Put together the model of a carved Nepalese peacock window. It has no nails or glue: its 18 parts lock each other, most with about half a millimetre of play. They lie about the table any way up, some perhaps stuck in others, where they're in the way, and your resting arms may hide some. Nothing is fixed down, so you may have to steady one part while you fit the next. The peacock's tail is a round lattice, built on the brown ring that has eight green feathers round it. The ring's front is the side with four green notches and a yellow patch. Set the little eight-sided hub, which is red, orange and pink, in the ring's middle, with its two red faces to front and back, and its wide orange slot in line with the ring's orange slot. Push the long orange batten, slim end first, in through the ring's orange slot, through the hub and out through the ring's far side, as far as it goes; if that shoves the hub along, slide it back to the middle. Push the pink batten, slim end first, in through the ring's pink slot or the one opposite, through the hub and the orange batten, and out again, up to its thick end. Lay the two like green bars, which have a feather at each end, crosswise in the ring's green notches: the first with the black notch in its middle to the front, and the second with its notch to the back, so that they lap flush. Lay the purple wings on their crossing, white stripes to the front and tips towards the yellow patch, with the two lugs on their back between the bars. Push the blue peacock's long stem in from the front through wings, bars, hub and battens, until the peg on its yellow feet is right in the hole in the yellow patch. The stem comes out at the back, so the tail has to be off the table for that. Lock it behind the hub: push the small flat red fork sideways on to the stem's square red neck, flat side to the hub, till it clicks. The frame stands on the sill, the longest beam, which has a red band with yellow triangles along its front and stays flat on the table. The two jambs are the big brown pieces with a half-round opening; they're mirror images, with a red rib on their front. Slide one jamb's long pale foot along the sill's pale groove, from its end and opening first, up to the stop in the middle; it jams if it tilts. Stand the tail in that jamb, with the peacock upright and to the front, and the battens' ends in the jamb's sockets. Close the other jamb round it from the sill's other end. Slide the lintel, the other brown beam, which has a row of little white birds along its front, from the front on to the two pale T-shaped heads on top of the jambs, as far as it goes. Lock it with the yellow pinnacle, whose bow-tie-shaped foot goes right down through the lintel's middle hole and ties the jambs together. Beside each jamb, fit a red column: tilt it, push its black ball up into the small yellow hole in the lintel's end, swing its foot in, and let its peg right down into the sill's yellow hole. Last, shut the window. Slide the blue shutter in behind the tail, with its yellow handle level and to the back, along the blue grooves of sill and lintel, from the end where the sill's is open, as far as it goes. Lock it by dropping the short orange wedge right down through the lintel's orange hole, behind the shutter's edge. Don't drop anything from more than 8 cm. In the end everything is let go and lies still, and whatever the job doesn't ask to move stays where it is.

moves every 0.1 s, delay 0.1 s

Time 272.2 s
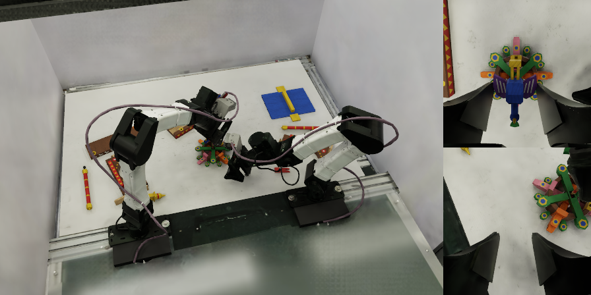C551 R503770439416550519523501597050 L493763473540581542572501431065

L501506501
L501507500
L500508500
L499511499
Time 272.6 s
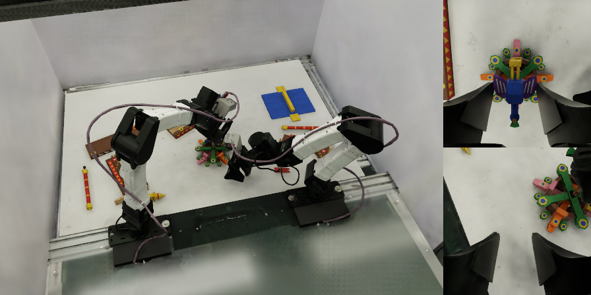C551 R503770439416550519523501597050 L494764473540581543572501431065

L498515497
L498517495
L497519494
L496520495
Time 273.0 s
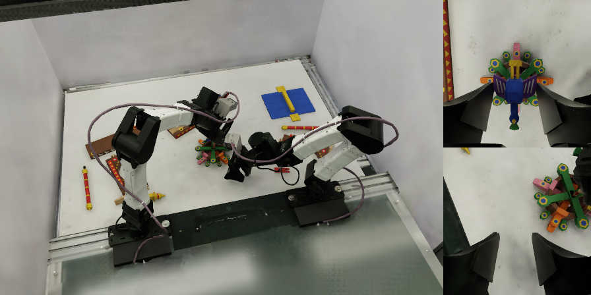C551 R503770439416550519523501597050 L495765474541580544572501430065

L495521495
L495521494
L495521493498500502490
L494521493497500502490
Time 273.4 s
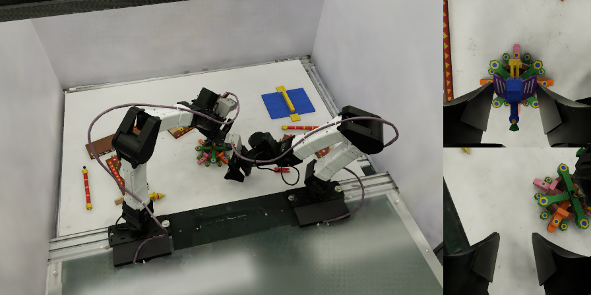C551 R503770439416550519523501597050 L495765475542579545572501430065

L493520492497499503490
L493520492496499503490
L493520491496500503490
L492519492496499503490
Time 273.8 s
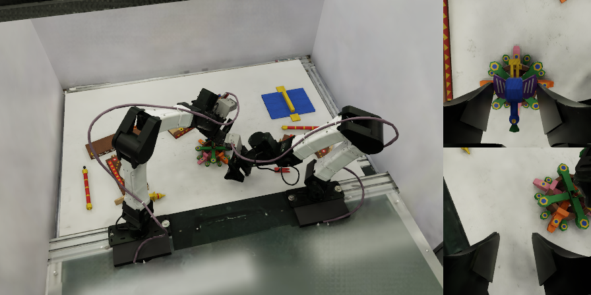C551 R503770439416550519523501597050 L495768474542579544572500430065

L495510495498499502490
L500495501
L501491502
L500491503
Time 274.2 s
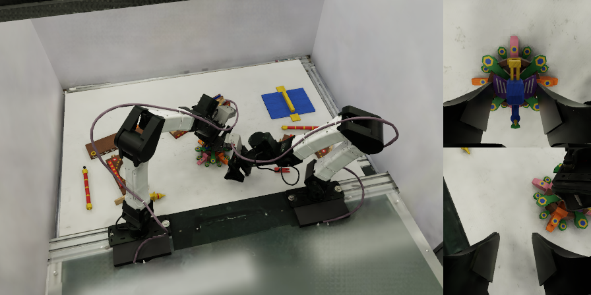C551 R503770439416550519523501597050 L494773472540582541572500430065

L500491503
L500491502
L501491502
L501492502
